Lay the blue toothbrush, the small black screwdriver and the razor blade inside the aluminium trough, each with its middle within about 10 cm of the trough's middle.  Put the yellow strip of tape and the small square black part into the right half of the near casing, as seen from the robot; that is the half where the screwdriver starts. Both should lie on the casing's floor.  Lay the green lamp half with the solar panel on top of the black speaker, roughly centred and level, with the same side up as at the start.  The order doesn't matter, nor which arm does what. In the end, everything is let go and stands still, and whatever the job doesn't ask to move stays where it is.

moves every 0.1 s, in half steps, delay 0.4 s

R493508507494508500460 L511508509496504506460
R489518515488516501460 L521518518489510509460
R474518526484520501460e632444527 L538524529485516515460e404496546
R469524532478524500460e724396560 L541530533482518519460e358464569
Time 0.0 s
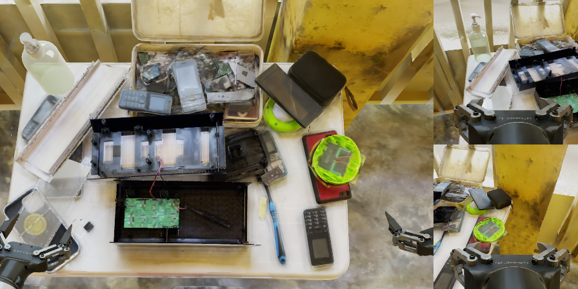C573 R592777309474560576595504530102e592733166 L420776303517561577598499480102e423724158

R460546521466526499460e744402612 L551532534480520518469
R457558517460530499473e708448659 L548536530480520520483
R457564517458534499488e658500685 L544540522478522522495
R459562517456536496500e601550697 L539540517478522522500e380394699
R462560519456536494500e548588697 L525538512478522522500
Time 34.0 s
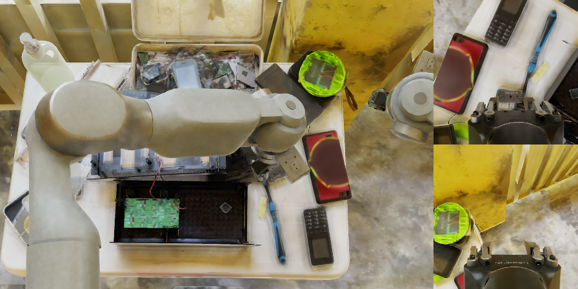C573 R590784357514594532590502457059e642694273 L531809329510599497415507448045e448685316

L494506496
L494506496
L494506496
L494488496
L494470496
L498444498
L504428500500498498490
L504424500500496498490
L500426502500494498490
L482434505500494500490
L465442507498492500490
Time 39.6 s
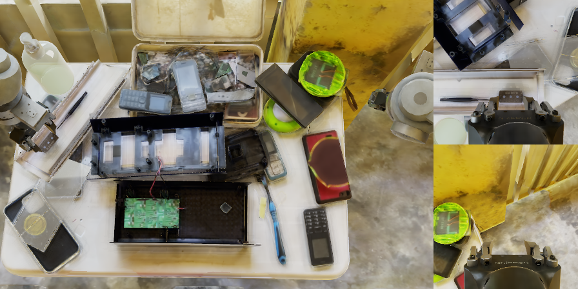C573 R590784357514594532590502457059e642694273 L409805346506600495445499417045e383679279

L500508502e507492509
L500502504e506490506
L500496504
L502498504
L502498504
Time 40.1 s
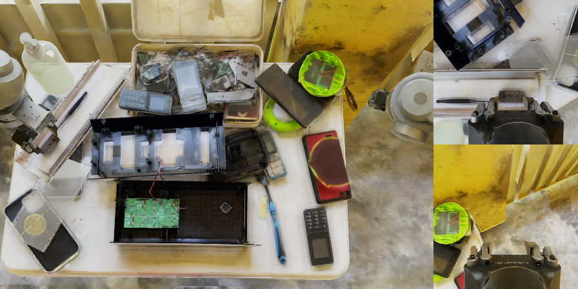C573 R590784357514594532590502457059e642694273 L409808346506600495445499417045e384680280

L502498504
L502498502
L502498502
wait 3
L502500500500500500514
L502498500500500500509
L502496500500500500507
L500494502
L498466500
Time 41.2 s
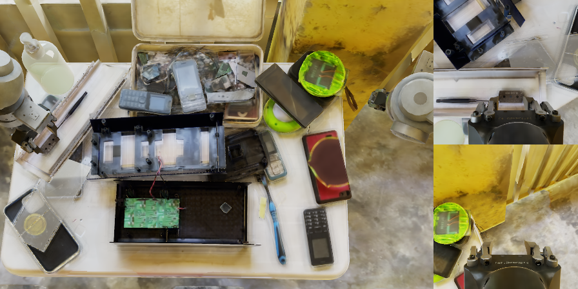C573 R590784357514594532590502457059e642694273 L409808347506600495445499417046e384679280

L498440500
L504428500500488498500
L510432497498476496500
L527446488498468498471
L543458483498464498471
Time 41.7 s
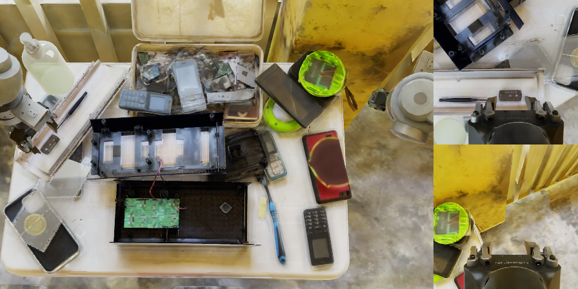C573 R590784357514594532590502457059e642694273 L409801347506600495445499417053e383677278

L562478473498468496480
L565492471498472496494
L571500468498474496500
L569500471498472498500
L569500469496472498500
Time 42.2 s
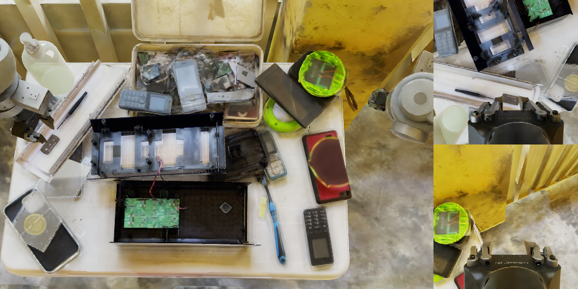C573 R590784357514594532590502457059e642694273 L417788345510599496472499404026e381672273

L569500469498474498500
L571502470498474498500
L571502468498472496500
L569502469498474496500
L569500469496474498500e524456526
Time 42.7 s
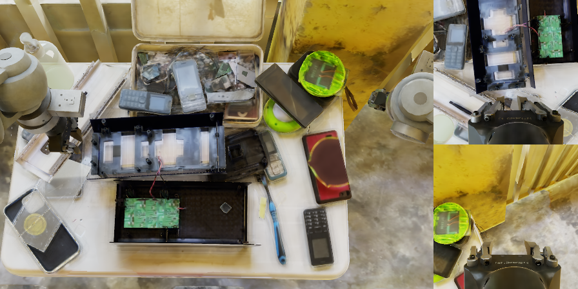C573 R590784357514594532590502457059e642694273 L435788338513599498499498400024e380672273

L567502469496472498500e550404546
L555502470500474502500
L551504468498474502500
L559502465496474500500e549448534
L559502469498472500500e544464532
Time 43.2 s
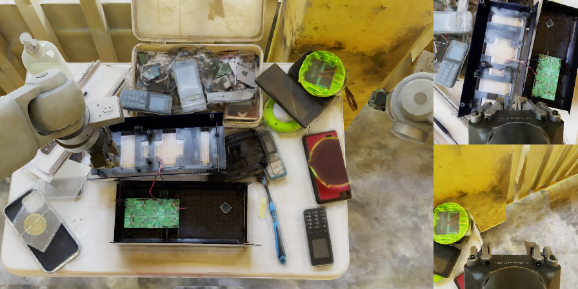C573 R590784357514594532590502457059e642694273 L455788332518598501526496404024e384668277

L559504467498474500500
L561504467498474498500
L567502467498474498500e542486531
L569500467496474498500e559470539
L563500471498474498500
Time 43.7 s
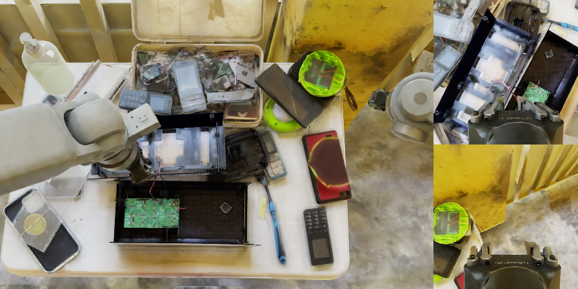C573 R590784357514594532590502457059e642694273 L470788325518598504552494415024e397654286

L560502473498474498500
L567502467498474498500e561484535
L567502469498474498500e567484535
L561502469498474500500
L565502471498472498500
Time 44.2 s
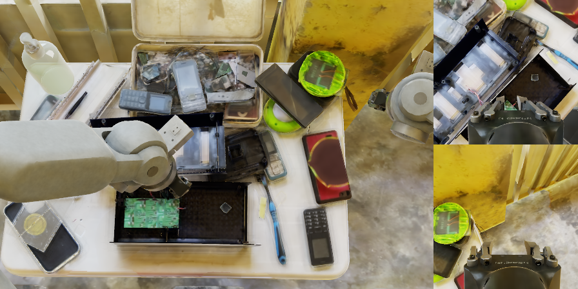C573 R590784357514594532590502457059e642694273 L487788319519598508573491432024e407652294

L569500469498472496500
L567500469498474498500e528546532
L567500469498474498500e521564534
L571502470496472496500
L571502470496472496500
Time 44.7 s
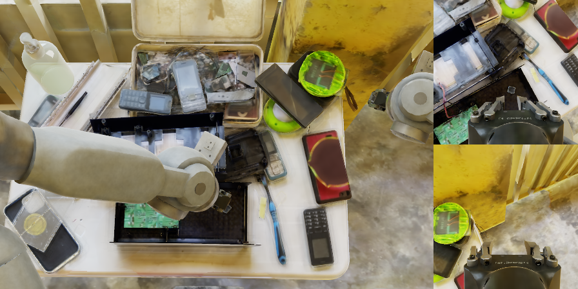C573 R590784357514594532590502457059e642694273 L504788312519598512589489455024e421654303

L568506475498470496500e526600530
L566512473498468496500e526616526
L542508481498482496500
L529520488498484496500
L522534496498474498500e516580505
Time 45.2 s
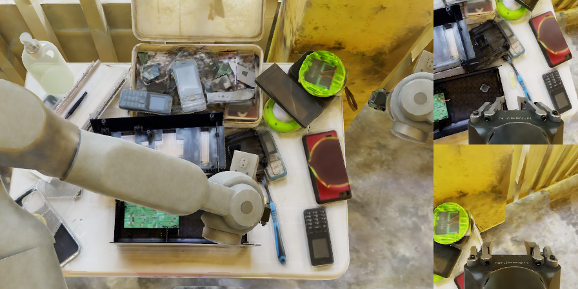C573 R590784357514594532590502457059e642694273 L520788306516597516597487481024e429668310

L523536488498478498500e514592503
L517530491498482498500
L508524497498488498500
L502522500498490500500e498538496
L500520502500492500500e496538494
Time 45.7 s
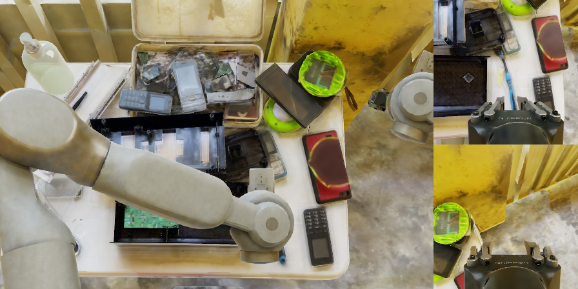C573 R590784357514594532590502457059e642694273 L528795302515597518599484502024e434688313

L502516500500494498500
L502514502500494498500
L500514502500494500500
L500514500500494500500
L500514500500494500500
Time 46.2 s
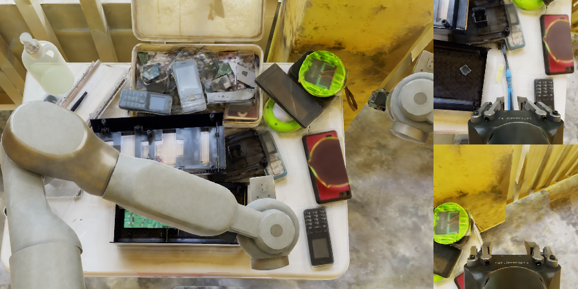C573 R590784357514594532590502457059e642694273 L529799301515597518598483510024e435698313

L500510500
L502504500
hold
hold
hold
